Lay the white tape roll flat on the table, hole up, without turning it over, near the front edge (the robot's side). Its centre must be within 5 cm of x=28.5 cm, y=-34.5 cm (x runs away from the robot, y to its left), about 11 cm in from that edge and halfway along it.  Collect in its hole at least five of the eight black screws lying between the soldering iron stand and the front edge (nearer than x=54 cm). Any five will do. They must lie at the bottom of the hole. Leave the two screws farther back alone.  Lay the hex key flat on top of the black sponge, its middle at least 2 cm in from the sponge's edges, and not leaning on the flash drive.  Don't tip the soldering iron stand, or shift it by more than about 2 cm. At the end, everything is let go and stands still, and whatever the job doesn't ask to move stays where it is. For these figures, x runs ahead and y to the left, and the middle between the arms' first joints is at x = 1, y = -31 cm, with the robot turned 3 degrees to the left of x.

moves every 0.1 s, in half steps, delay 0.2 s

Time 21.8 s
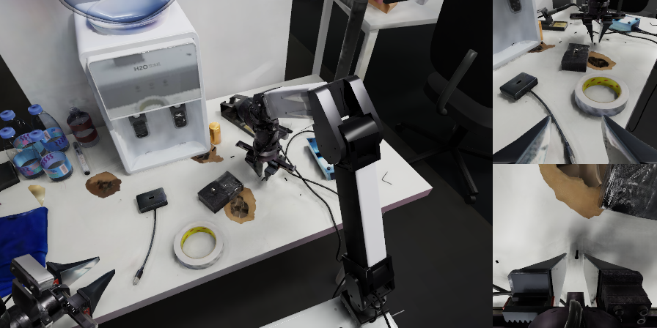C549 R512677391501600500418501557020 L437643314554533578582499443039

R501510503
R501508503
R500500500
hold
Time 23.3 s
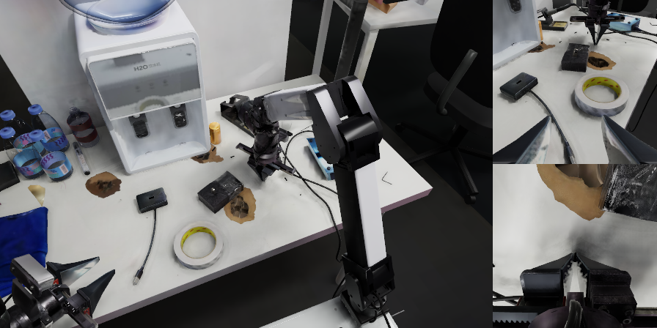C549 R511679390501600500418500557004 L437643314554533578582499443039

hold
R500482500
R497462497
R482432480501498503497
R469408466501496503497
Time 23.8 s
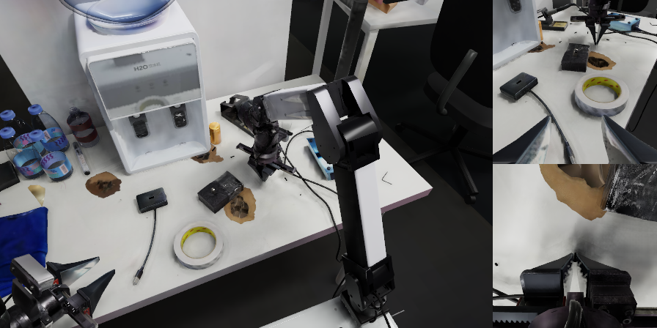C549 R511675390502600499418502557004 L437643314554533578582499443039

R441422433501492503497
R424448406499488502497
R411470390499486502497
R411476390500486500497
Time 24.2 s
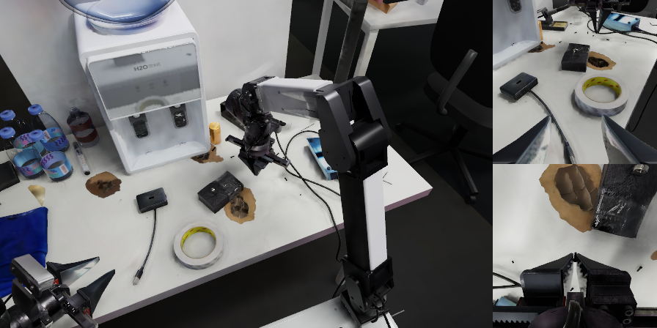C549 R499663376501600500413501550004 L437643314554533578582499443039

R412482392502486501497
R412486392502486501497
R417494403501486503497
R421502409501486503497
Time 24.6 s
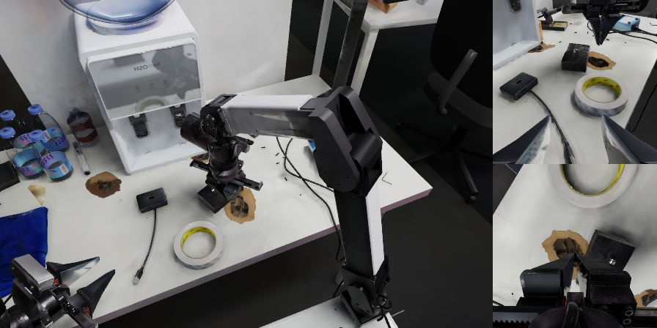C549 R482660355501600501408501539004 L437643314554533578582499443039

R445534434500492500497
R460556455499496502497
R481566483
R490564498
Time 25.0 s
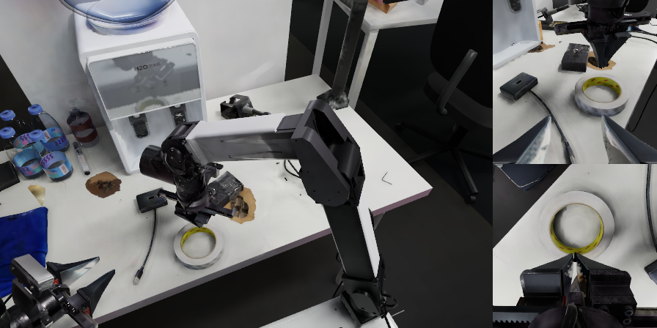C549 R473666343502600500406502533004 L437643314554533578582499443039

R491548501
R490536502
R492516503
R495506502
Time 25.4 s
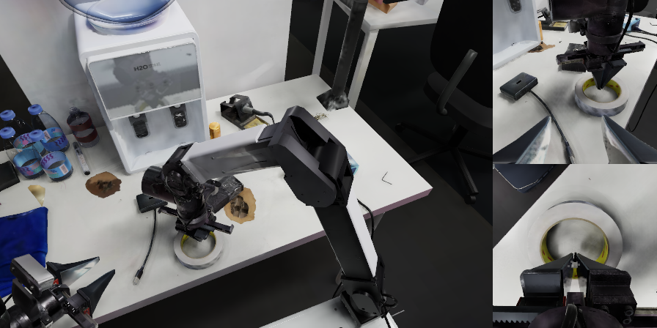C549 R473676343502600500406502534004 L437643314554533578582499443039

hold
hold
hold
R500498500500500500514
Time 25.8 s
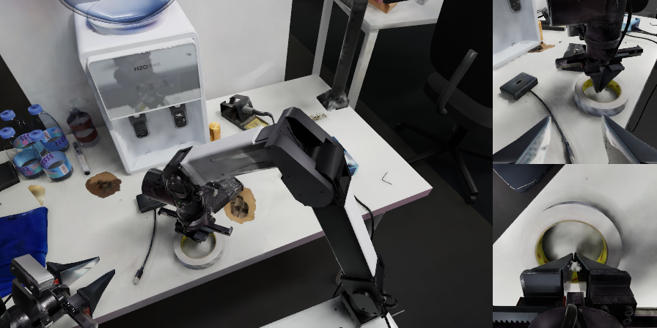C549 R472677343501600501406501534004 L437643314554533578582499443039

R500496500500500500510
R500476500500500500509
R498456499
R505420509501504503508
R514394514498508504507
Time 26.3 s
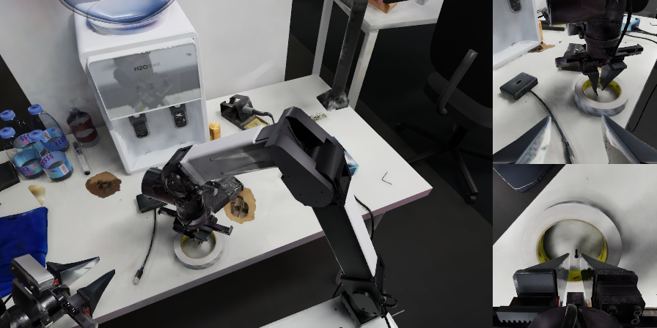C549 R472672343501600501406501534015 L437643314554533578582499443039

R547420550496526509500
R576460579493542512500
R590490598492552514500
R581496598492552518500
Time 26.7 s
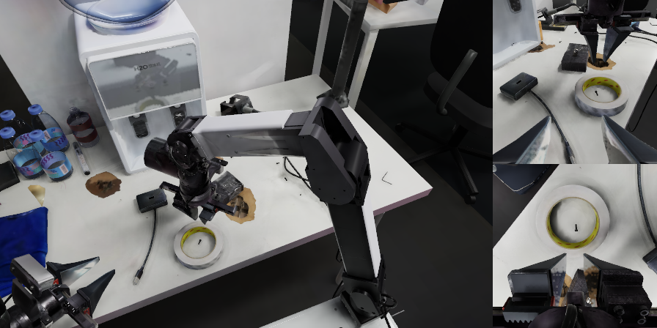C549 R482660354496600499414497552020 L437643314554533578582499443039

R569498604493548521500
R563500615494548519500
R538502628495540517500
R516506634496534516500
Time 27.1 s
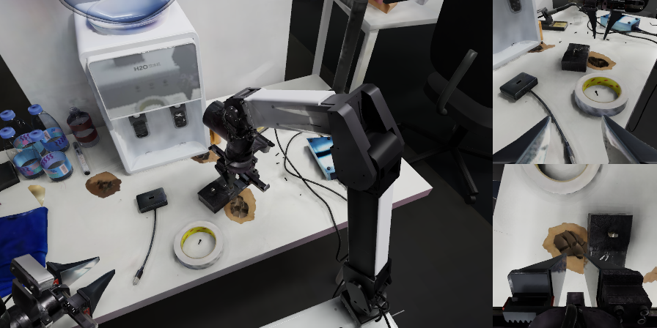C549 R496660373487599498434493575020 L437643314554533578582499443039

R487510627495522511500
R472510616497512507500
R460516596498506506500
R465518581497506503500
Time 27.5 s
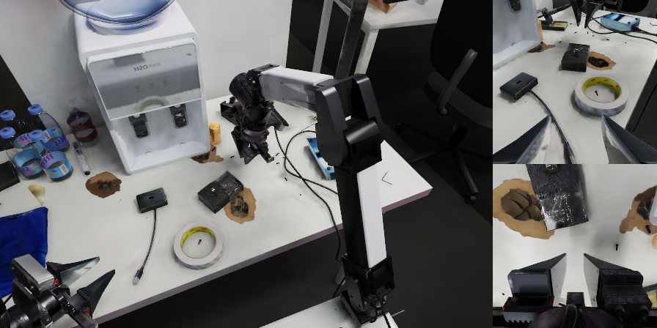C549 R495663401481598501449490586020 L437643314554533578582499443039

R472532551
R479544526
R484540508
R484530507
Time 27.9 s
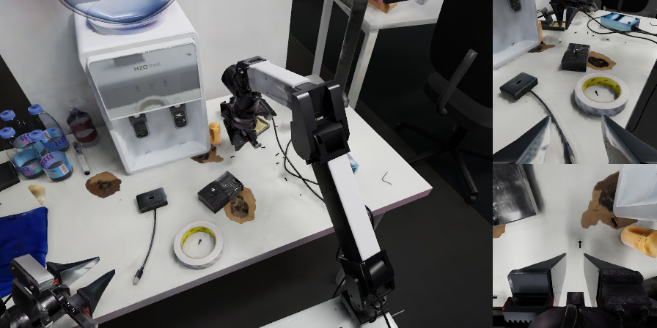C549 R491671411481598499451492587020 L437643314554533578582499443039

R486512503
R491504501
R494498500
R494498500
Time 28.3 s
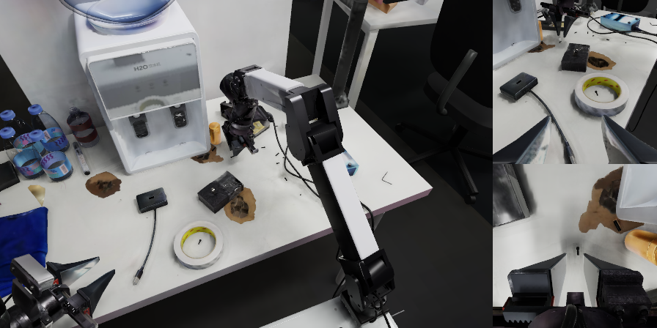C549 R490673411481598499451491587020 L437643314554533578582499443039

R494498498
R494498498
R496498498
R496496500
R496496500
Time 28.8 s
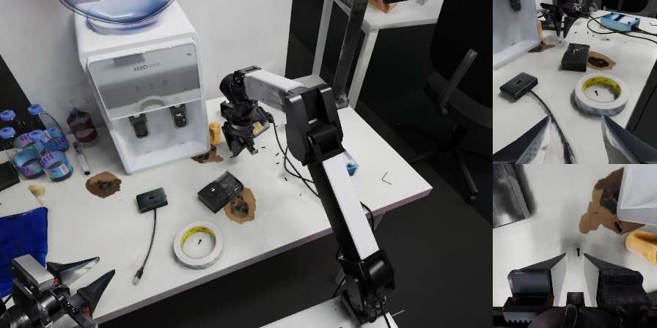C549 R490674411481598499451491587020 L437643314554533578582499443039

R496496500
R496496500
R496494500
R496494500
R496496500
R496496500
R496496500
R496496500
R496496500
R496496500
R497496501
R497496501
hold
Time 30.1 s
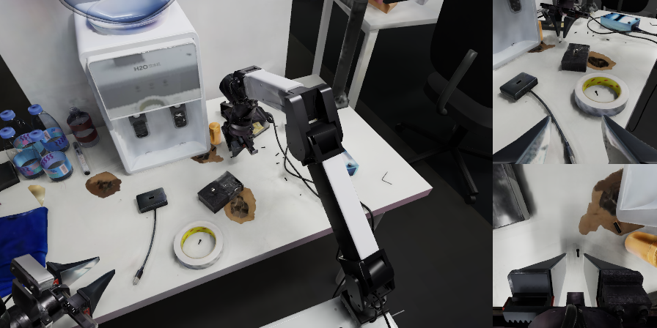C549 R489674411480598499451491587020 L437643314554533578582499443039

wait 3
R500504500
R500512500
R497516501
R497520501
R497520501
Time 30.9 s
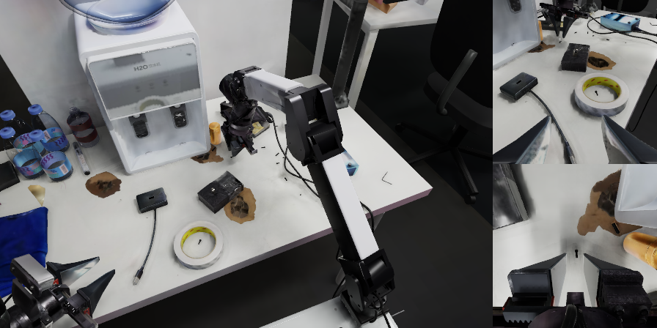C549 R489675411480598500451490587020 L437643314554533578582499443039

R500518500
R500514500
R500514500
R500514500
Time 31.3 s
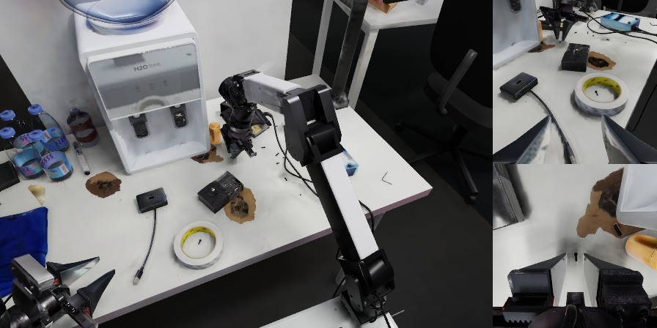C549 R488677412480598500451490587020 L437643314554533578582499443039

R501514498
R501514498
R501514498
R500500500
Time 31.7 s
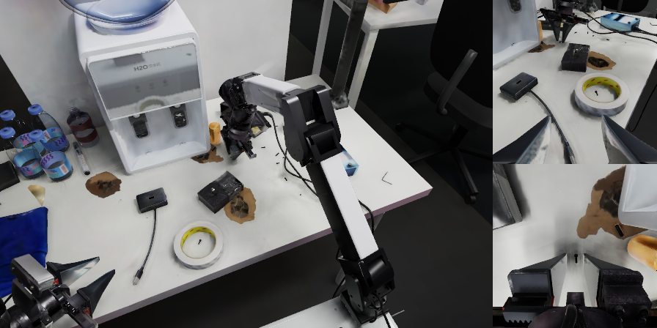C549 R488678412480598500451490587020 L437643314554533578582499443039

hold
hold
R501504498
R501504498500500500479
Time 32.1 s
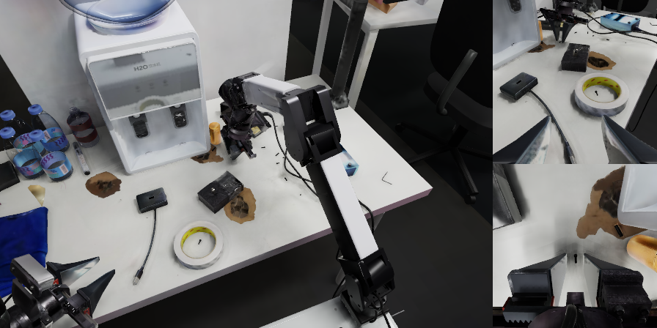C549 R488678412480598500451490587020 L437643314554533578582499443039

R501502498500500500479
R501502498500500500490
hold
hold
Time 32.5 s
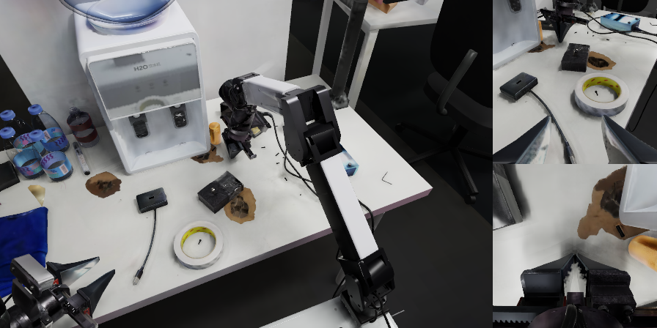C549 R488678411480598499451490587003 L437643314554533578582499443039

hold
hold
hold
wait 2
R504482502
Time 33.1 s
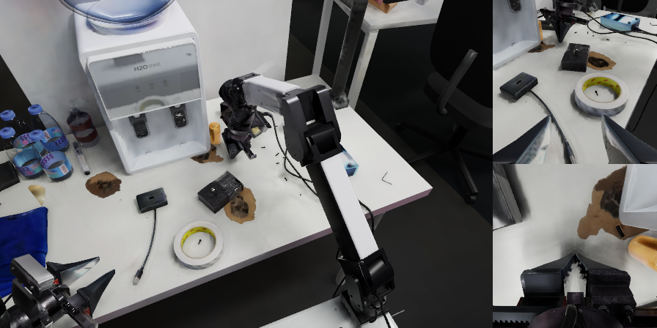C549 R488678411479598500451490587003 L437643314554533578582499443039

R507462503
R517430490498498499498
R528406479
R538422434500492500498
R542450394501486498498
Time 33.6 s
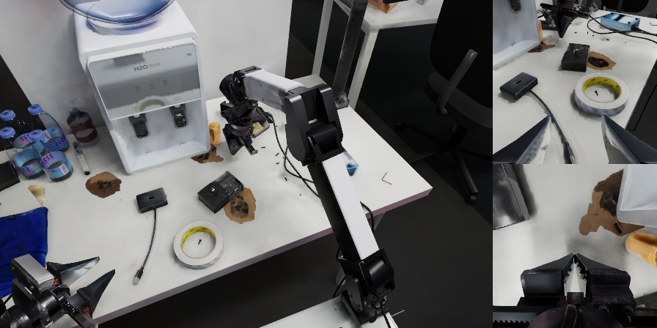C549 R491669410480598499451491587003 L437643314554533578582499443039

R531474372503474497498
R518480373507466499498
R500484390510456498498
R487488406510450496498
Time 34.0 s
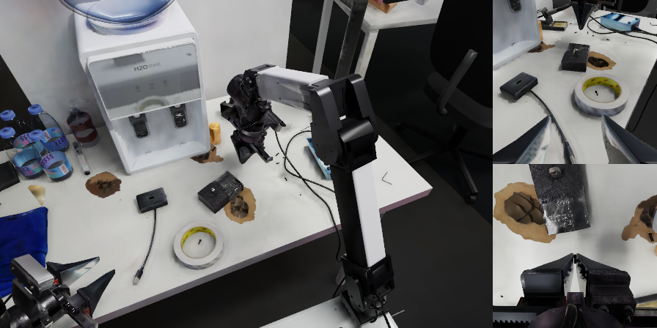C549 R497661383482598495437492577003 L437643314554533578582499443039

R474492422510446496498
R470494431509446495498
R467496443509446495498
R466498445509446493498
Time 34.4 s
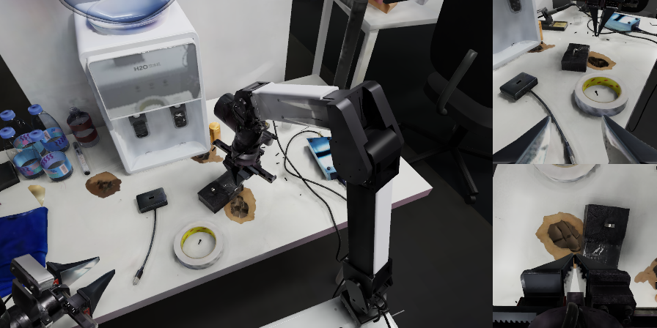C549 R492660369485599495417490555003 L437643314554533578582499443039

R465496449508446492498
R464496451508446492498
R464498455508446492498
R463502452508446490498
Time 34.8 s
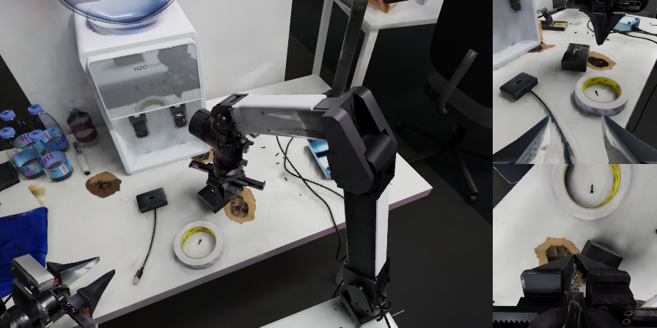C549 R484659357490599495402491520003 L437643314554533578582499443039

R463502452508446490498
R463500454508446492498
R464504457508446492498
R462510456508446492498
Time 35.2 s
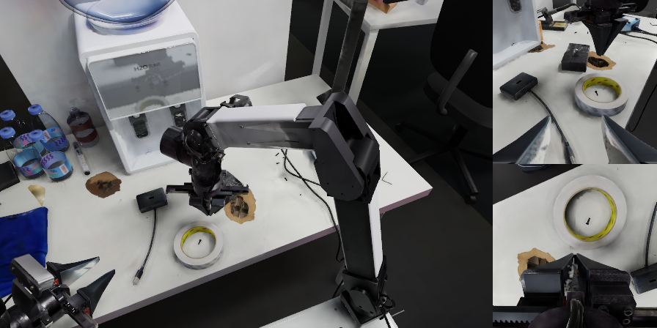C549 R477660348495600497401495489003 L437643314554533578582499443039

R470536462506454492498
R477558471505462493498
R487566490504480495498
R493564501504492500498
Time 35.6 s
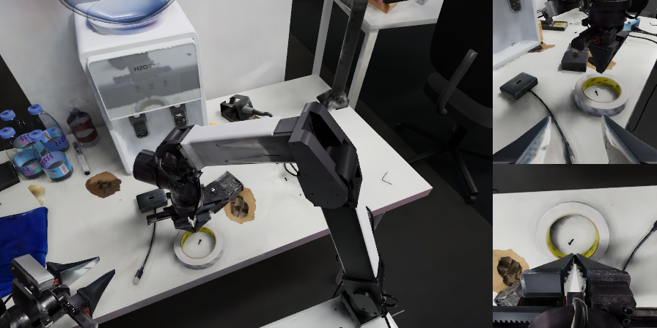C549 R471666340500600499408499461003 L437643314554533578582499443039

R497548507
R497536507
R497518507
R500508506
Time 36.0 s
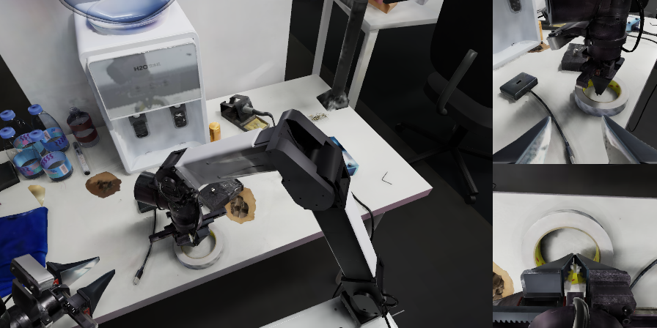C549 R470676339500600500409499458003 L437643314554533578582499443039

R502502505
R502502505
R502502505
R500502504
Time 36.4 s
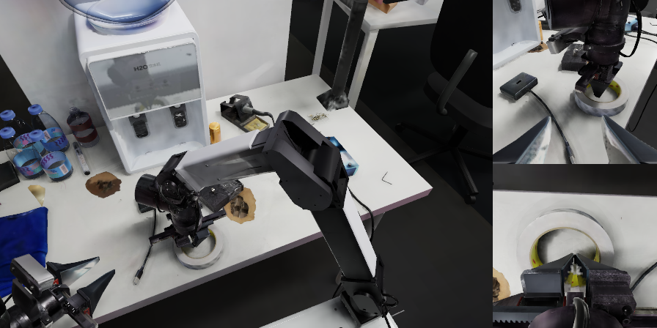C549 R470676339499600500409500458003 L437643314554533578582499443039

R501502503
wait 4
R501498503501498498514
R501496503501498498511
R502478501500500500510
R502460501
R507424503498496499507
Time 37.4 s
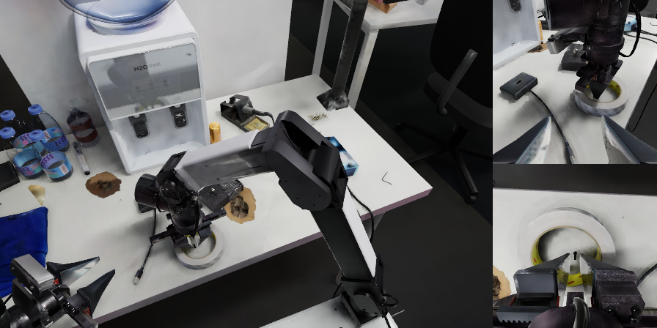C549 R470676340500600501410501457013 L437643314554533578582499443039

R514396508499492497506
R550420521496474490500
R580456531493460484500
R594486539491450479500
